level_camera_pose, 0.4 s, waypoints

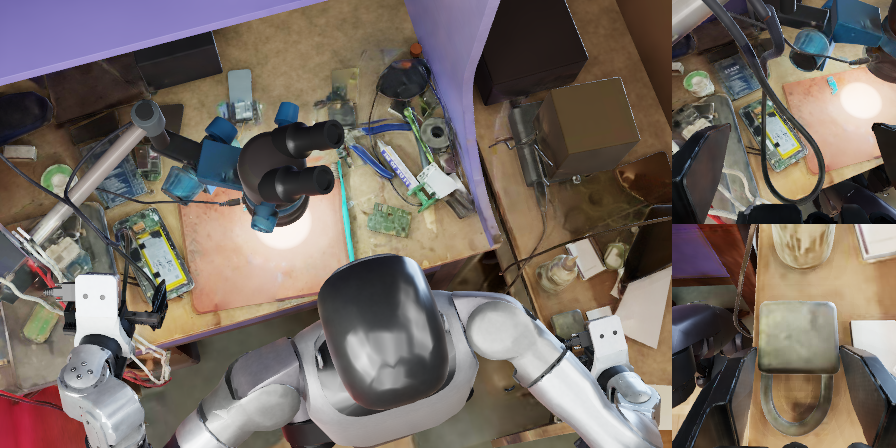R 360 1259 174, -23 73 65, 96 5 28, 47. L -261 1023 207, 9 59 80, 99 -1 -10, 81. Camera 1288, 0 96 27, 100 0 0
R590815294477573565596505528047 L435756302509559580599499490081

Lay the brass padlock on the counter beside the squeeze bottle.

R592816290479575562596504527003
